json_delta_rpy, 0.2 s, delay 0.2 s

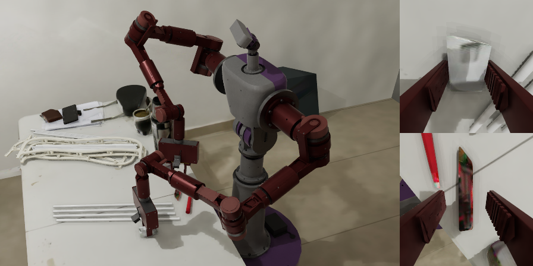R 329 -58 79, 9 12 -99, 79 -61 0, 44. L 544 111 18, -1 0 -100, -5 -100 0, 39. Base. Head -20 54. Camera 915 1260 1279, -38 -73 -56, -89 46 0

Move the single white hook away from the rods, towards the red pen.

{"left": {"position": {"x": 0.2, "y": -0.1, "z": 11.8}, "rotation": {"roll": 0.0, "pitch": 0.0, "yaw": -0.2}, "grip": 0.00}}
